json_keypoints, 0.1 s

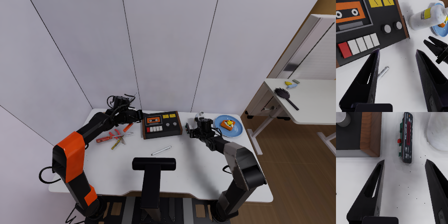R 402 -204 99, 72 23 -66, 18 -97 -14, 46. L 389 88 240, 56 -60 -57, -19 -76 62, 42. Camera -83 -33 815, 66 0 -75, 2 -100 2
{"right": {"points": [316.2, -231.8, 178.1, 396.4, -172.1, 104.0, 408.5, -236.0, 94.7]}, "left": {"points": [322.6, 160.4, 308.9, 383.5, 64.3, 259.7, 395.2, 111.6, 221.0]}}

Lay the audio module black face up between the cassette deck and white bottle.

{"right": {"points": [310.0, -234.2, 195.7, 392.3, -173.1, 125.0, 404.9, -238.1, 115.1]}, "left": {"points": [322.6, 160.3, 308.9, 383.5, 64.0, 259.9, 395.2, 111.9, 220.7]}}
